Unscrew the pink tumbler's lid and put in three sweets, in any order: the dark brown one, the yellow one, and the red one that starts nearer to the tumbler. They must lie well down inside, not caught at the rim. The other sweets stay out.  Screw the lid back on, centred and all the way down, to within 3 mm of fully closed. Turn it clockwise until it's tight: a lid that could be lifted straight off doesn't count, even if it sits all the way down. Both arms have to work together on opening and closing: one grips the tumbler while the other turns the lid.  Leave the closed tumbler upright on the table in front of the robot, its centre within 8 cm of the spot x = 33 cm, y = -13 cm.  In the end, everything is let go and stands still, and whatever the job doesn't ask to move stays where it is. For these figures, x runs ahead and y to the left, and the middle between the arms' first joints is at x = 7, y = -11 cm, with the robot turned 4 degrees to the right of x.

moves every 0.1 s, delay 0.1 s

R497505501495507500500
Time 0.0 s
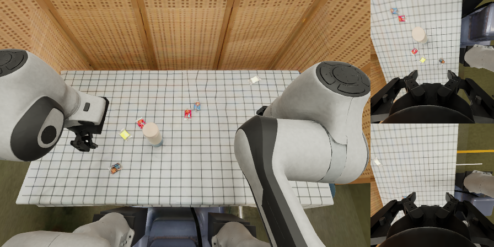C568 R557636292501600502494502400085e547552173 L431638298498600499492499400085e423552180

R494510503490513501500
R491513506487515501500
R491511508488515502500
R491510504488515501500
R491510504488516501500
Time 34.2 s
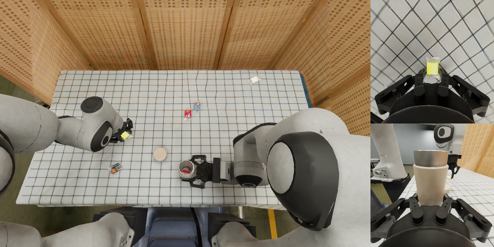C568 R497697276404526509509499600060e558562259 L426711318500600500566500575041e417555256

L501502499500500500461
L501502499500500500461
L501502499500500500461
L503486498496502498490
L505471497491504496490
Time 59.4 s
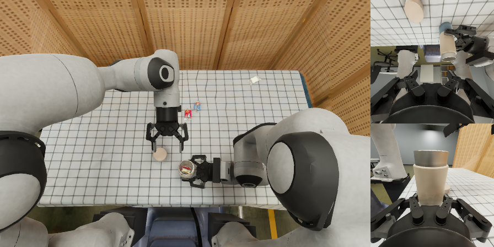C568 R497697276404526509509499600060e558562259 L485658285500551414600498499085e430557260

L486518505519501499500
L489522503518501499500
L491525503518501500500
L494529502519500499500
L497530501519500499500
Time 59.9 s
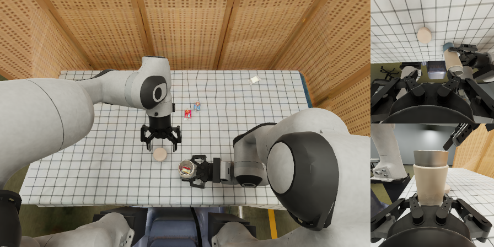C568 R497697276404526509509499600060e558562259 L478669289499579438600498496085e432549242

L498532499519500499500
L498533500518501499500
L496532502518501499500
L495530503518500499500
L492526504518500499500
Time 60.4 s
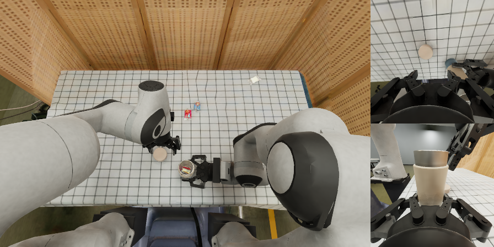C568 R497697276404526509509499600060e558562259 L477684291500594467600498493085e435546232

L490522503515500500500
L490517503512500500500
L492512505509500500500
L493509504508500500500
L493508503506500500500
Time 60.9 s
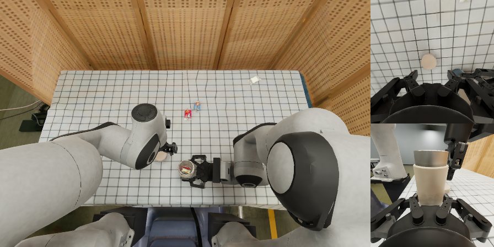C568 R497697276404526509509499600060e558562259 L473693293500599489600499492085e436546229

L493507503505500500500
L494506503505500500500
L495506503505500500500
L494507501505499500500
L495505501503499500500
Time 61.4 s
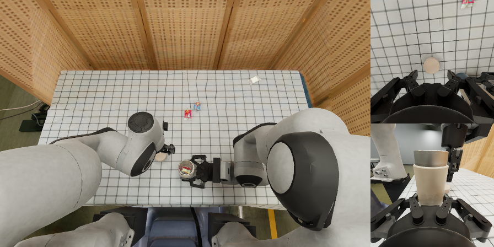C568 R497697276404526509509499600060e558562259 L471696294500600498600500491085e436546230

L497503501
hold
hold
hold
hold
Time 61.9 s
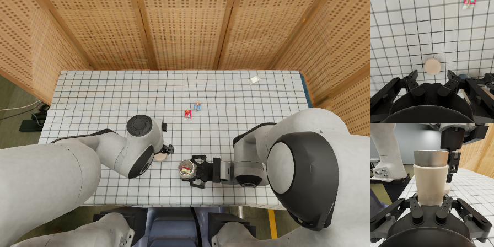C568 R497697276404526509509499600060e558562259 L470697295500600499600500492085e435546232

L499511500
L500520500
L500524501
L499512503
L499506503
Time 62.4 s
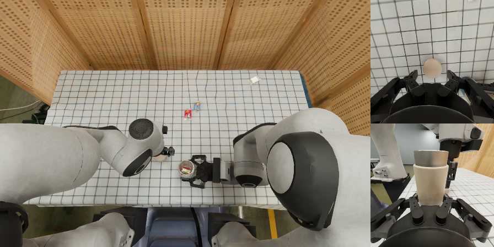C568 R497697276404526509509499600060e558562259 L470704294501600499600499492085e433549242

L500507500
L500511499
L499510501
L500507501
L500506500
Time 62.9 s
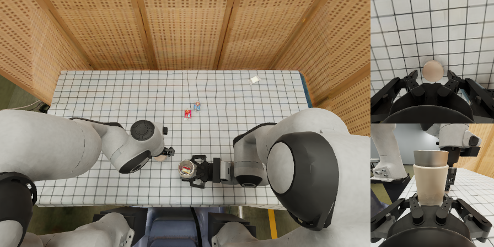C568 R497697276404526509509499600060e558562259 L470708295500600499600500492085e431551248

L500507501
L499507501
L500504501
hold
hold
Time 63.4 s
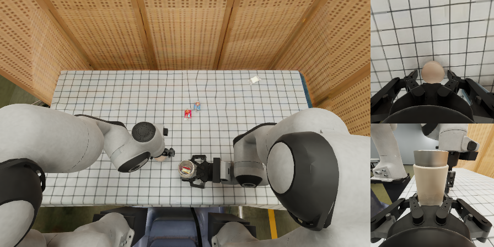C568 R497697276404526509509499600060e558562259 L470710294500600499600500492085e432553252

hold
hold
hold
hold
hold
L499500501500500500460
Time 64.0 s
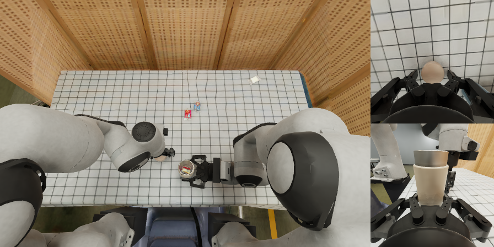C568 R497697276404526509509499600060e558562259 L470710295500600500600500492085e432553251

L499501501500500500460
L499501501500500500460
L500501501500500500460
L501501500500500500460
L501501500500500500460
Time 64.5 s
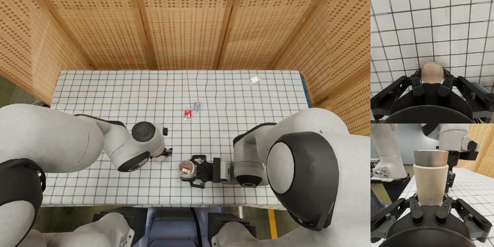C568 R497697276404526509509499600060e558562259 L470710295500600500600500492061e432552250

L501484500500500500460
L501467500500500500460
L499447498
L501441494
L510438491e522493400
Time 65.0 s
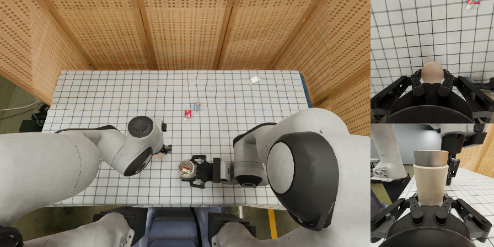C568 R497697276404526509509499600060e558562259 L470697296499600501600501492061e434547232

L514432490e512502402
L519437486
L519450486
L523467485
L526476482
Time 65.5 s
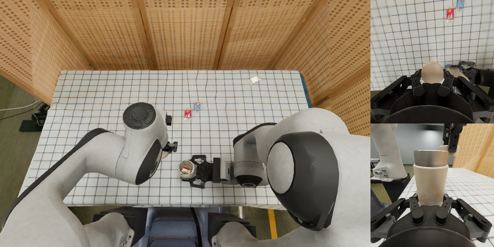C568 R497697276404526509509499600060e558562259 L478668290500600500600500492061e439548194

L517492487
L517498488
L522499486
L520499487
L517500489
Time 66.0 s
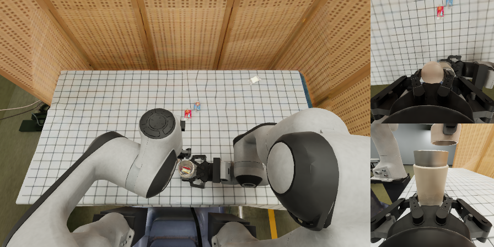C568 R497697276404526509509499600060e558562259 L490663283500600500600500492061e438550187

L513502492
L518502488
L513501492
L508503496
L507506496
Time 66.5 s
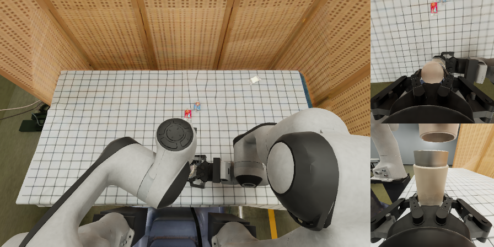C568 R497697276404526509509499600060e558562259 L496663278500600500600500492061e438550187

L509507495
L508505496
L506504497
L507504497
L507504497
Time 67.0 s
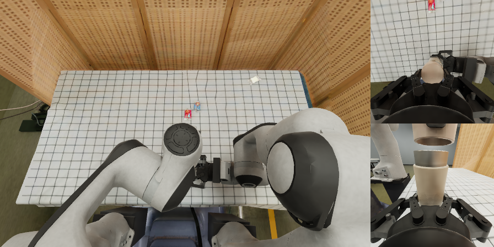C568 R497697276404526509509499600060e558562259 L500666276500600500600500492061e439550188

L506504497
L504502499
L502502500
hold
hold
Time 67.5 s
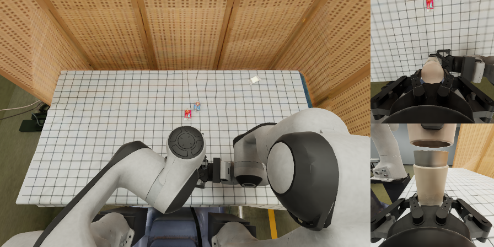C568 R497697276404526509509499600060e558562259 L501667275500600500600500492061e439550189

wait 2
L500502500
L499503500
L499505500
L499507500
L501508500
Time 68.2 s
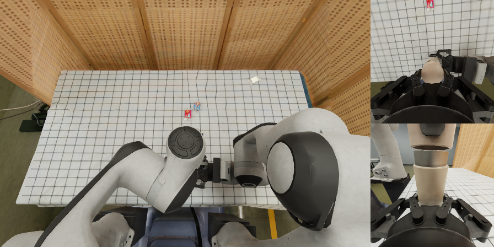C568 R497697276404526509509499600060e558562259 L501668275500600500600500492061e440550190

L501507500
L501506500
L501506500
L500506500
L500507500
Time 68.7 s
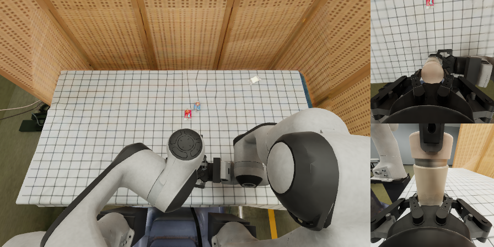C568 R497697276404526509509499600060e558562259 L501671275500600500600500492061e440549192

L500504500
L500503500
L500503500
L500503500
L500503500
L500503500
L500503500
L500503500
L500503500
L500503500
L500503500
L500503500
L500503500
L500501500
L500498500
L500498500500512500490
L500498500500524500490
L500499500500528500490
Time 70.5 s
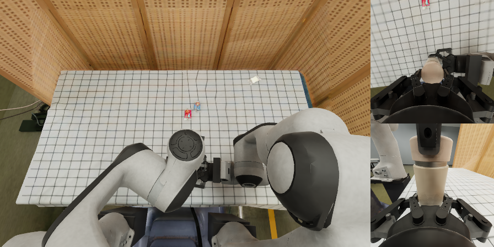C568 R497697276404526509509500600060e558562259 L501672275500600500598500480061e440549194

L500501500500528500490
L500503500500516499490
L500504500500504499490
L500503500
hold
